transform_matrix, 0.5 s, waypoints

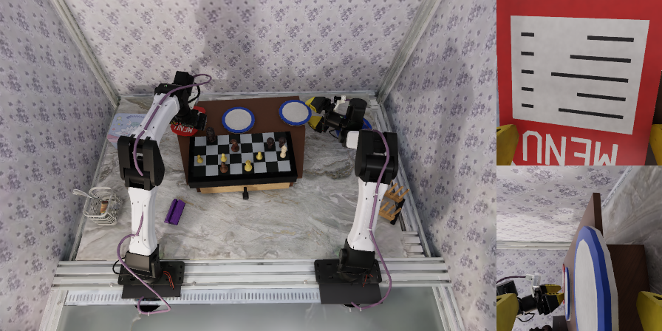R 568 -232 112, 57 81 -14, -2 -16 -99, 79. L 514 226 110, 30 5 -95, -17 -98 -11, 87. Camera -171 -6 974, 50 1 -86, -1 -100 -1
right matrix: 0.823 -0.020 0.567 0.568 -0.563 -0.156 0.812 -0.232 0.072 -0.988 -0.140 0.112; gripper: 0.079
left matrix: 0.938 -0.168 0.304 0.514 -0.194 -0.979 0.055 0.226 0.289 -0.111 -0.951 0.110; gripper: 0.087

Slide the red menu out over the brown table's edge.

right matrix: 0.823 -0.022 0.567 0.567 -0.563 -0.155 0.812 -0.232 0.070 -0.988 -0.140 0.112; gripper: 0.081
left matrix: 0.945 -0.158 0.286 0.506 -0.189 -0.978 0.085 0.243 0.266 -0.134 -0.954 0.112
